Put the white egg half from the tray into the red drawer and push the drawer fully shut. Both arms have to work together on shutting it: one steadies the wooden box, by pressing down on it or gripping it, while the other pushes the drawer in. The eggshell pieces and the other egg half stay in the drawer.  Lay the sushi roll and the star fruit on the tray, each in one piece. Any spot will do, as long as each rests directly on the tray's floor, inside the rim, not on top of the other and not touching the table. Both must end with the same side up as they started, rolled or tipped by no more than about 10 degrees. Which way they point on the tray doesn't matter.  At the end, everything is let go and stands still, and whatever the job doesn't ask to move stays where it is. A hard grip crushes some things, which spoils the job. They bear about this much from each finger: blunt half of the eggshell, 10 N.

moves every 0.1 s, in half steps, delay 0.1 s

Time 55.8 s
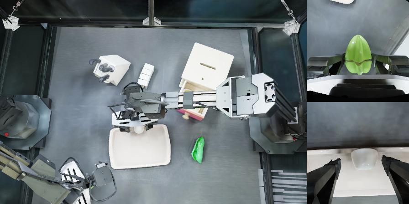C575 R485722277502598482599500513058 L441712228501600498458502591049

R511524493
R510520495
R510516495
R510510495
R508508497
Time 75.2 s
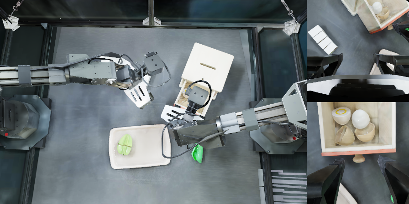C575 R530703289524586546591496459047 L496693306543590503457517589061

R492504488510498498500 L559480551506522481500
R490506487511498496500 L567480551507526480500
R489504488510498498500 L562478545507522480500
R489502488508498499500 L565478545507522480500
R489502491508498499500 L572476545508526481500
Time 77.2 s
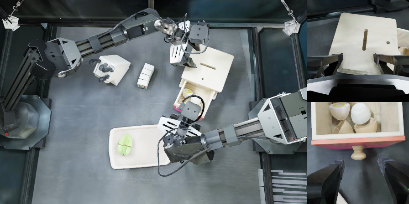C575 R529711287529577557591496459047 L538698338567571480526503597061

R492494494503498503500 L505514497
R492494494 L504520493
R492494494 L503524487
R494492495 L502528486
R492492494 L500534484
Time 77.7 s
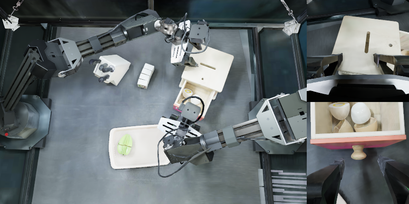C575 R529711287529577557591496459047 L540698339570569481524502597061

R492492494 L500536484500504506500
R492492494 L500534484500506506500
R492490494 L500532484500506506500
R492490494 L499534483500506506500
R495492496 L497534485500506506500
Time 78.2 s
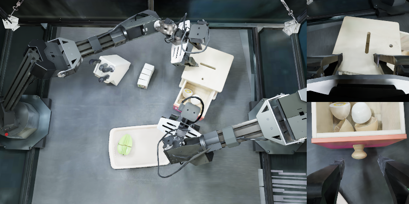C575 R528711287529577557591496459047 L540697339570568481524502597061

R497492497 L499532483500506506500
R497494497 L500532484500504506500
R495492496 L500532484500504506500
R495492496 L499534483502504507500
R497494497 L500532484500504506500
R497494497 L499532483500504506500
R497494497 L499532483500504506500
R497494497 L499532483500504506500
R497494497 L499532483502506507500
R497494497 L499532483502506507500
R498494499 L499534483502504507500
R498494499 L499534483502504507500
R498496499 L499532483502506507500
R498496499 L499532483502506507500
R502494513 L499534483502506507500
R509494526 L499534483502506507500
R516492537 L499534483502506507500
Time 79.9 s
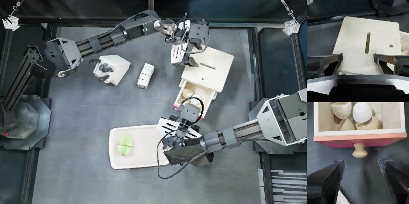C575 R528711287527577558592498460047 L540697339571568481524502597061

R521492544 L499534483502506507500
R525494550 L499534483502506507500
R527492555 L499534483502506507500
R532494561 L499534483502506507500
R534494565 L499534483502506507500
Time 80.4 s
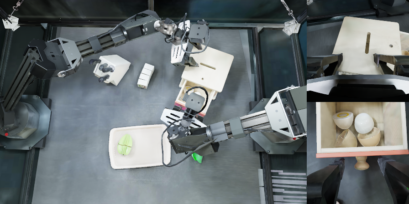C575 R532709296527577558592498460047 L540697339571568481524502597061

R534492568 L499534483502506507500
R534494568 L499534483502506507500
R532494564 L499534483502504507500
R530496557 L499534483502504507500
R525498542 L497534485502506507500
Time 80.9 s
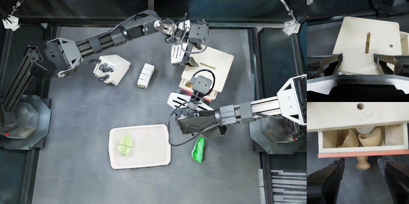C575 R537708309527577558591498460047 L540697339571568481524502597061

R521498534 L499532483500506506500
R519498530 L499532483500506506500
R518500526 L499534483502504507500
R516500524 L499532486502504507500
R517500523 L499532483502506507500
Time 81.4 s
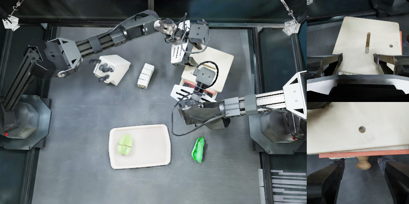C575 R539707313527577558591498460047 L540697339571568481524502597061

R517500523 L499534483502506507500
R516500519 L499534483502506507500
R515500516 L499534483502506507500
R514500517 L499534483502506507500
R514502512 L499534483502506507500
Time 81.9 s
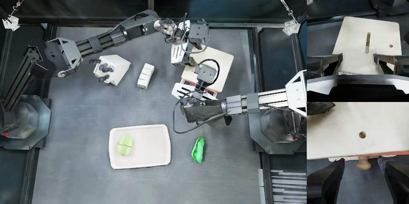C575 R540707314526577558592499460047 L540697339571568481524502597061

R510502506 L499534483502506507500
R509502505 L499534483502506507500
R510502506 L499534483502506507500
R509502505 L499532483502506507500
R509502505 L499534483502506507500
R508502506 L499534483502504507500
R508502506 L499534483502504507500
R508502506 L499534483502506507500
R508502506 L499532483503506505500
R508502506 L499532483502506507500
R508502506 L499534483502506507500
R506502505 L499532483502506507500
R506502505 L499534483502506507500
R506504505 L499534483502506507500
R506502505 L497536482502506507500
R506502505 L499534483502506507500
R501500496 L502502486502504504500
R497496485 L505474488503502503500
R493494478 L508454488504500501500
R488492468 L495446488498488509500
R483490459 L485438487492476512500
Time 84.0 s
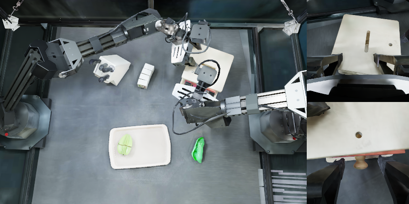C575 R541706313529576558591496459047 L538698338566573483521504598061

R492486451 L473440485491472516500
R505482451 L465442486491470516500
R511476454 L460452485491470516500
R515474458 L456462484490468518500
R523476464 L455470485492468519500
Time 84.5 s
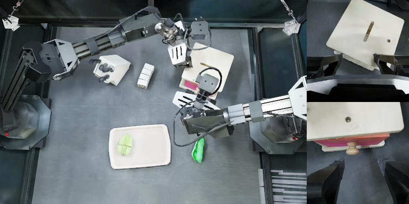C575 R542702305529576558591496459047 L530697337554584490492516598061

R529480469 L455472485492470519500
R531480473 L456472484492470519500
R531482476 L456476484489468519500
R528484476 L456478484490468521500
R527486478 L456480484490470521500
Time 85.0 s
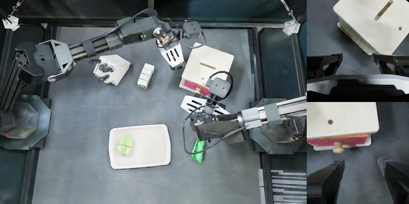C575 R548697301529576558591497459047 L519701335537593494462521590061

R523488483 L459476483492470519500
R517492483 L459478483492470519500
R513496485 L459476486492468519500
R512496486 L459474486490468518500
R512496486 L459476486490468518500
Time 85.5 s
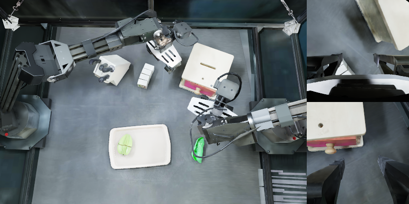C575 R552695299529576558591497459047 L509704333519598492435518574061

R509498487 L458480488492468519500
R508498488 L460484492492468519500
R509498489 L458486493490468521500
R508500488 L459492496490466521500
R508500488 L459502496489466522500
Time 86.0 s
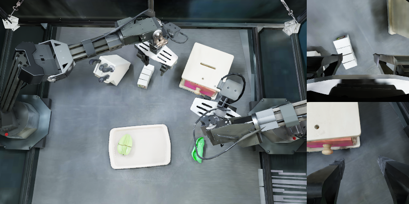C575 R554694298529576558591497459047 L499705330503599486416510553061

R505502488 L463510494489470519500
R505502491 L467514496490474518500
R504502493 L477510496492480512500
R502502491 L487510497495490506500
R502502491 L494508498
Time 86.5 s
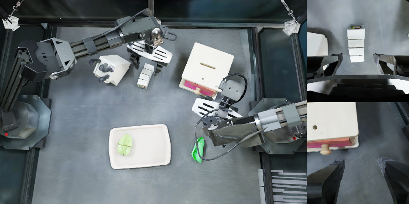C575 R554693298529576558591497459047 L493710330493598479407501536061

R501504490 L497508497
R499502492 L500508497
R499504492 L501506498
R499504492 L503506500
R499504492 L503504500
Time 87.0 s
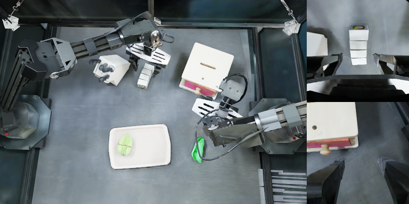C575 R554693298529576558591497459047 L492713329493597479407501536061

R499504492
R499504492 L503492500
R499504492 L503490500
R499504492 L503490500
R499502492 L503490500
R501502493 L503492500
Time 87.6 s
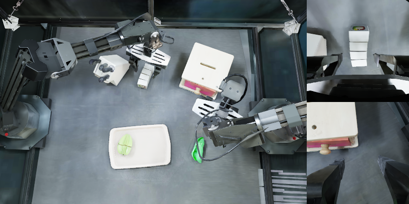C575 R554693297528576558591497459047 L492714329493597479407501535061

R500502494 L503492500
L503492500
L503492500
L503490500
L503490500
L503492500
L503492500
L502490501
L502490501
L502506501
L500520500501498498500
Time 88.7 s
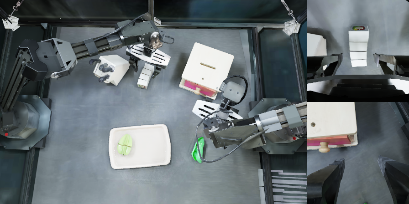C575 R554694297528577558591497459047 L492715329493597479407501536061

L499526502
L500516500
L500516500
L500518500
L499520502
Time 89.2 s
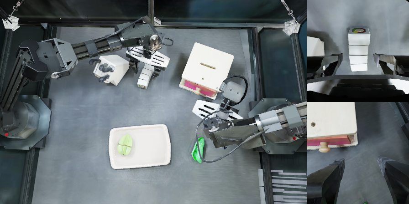C575 R554694297528577558591497460047 L492719329494598479406502535061

L500516500
L500516500
L499516502
L500518500
L500512500
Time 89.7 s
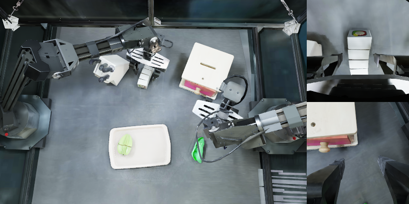C575 R554694297528577558591497459047 L492722329494598479406502535061

L499508502
L499504502
hold
hold
L500500500500500500468
L500500500500500500468
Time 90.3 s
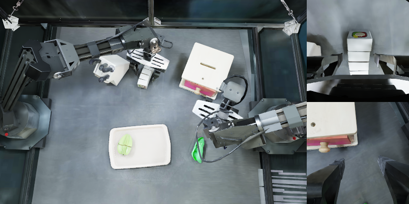C575 R554694297528577558591497459047 L492723329494598479406501535049

L500502500500500500480
L500502500500500500493
L500502500500500500493
L500502500500500500493
L507466504504498495490
L516430509505498491490
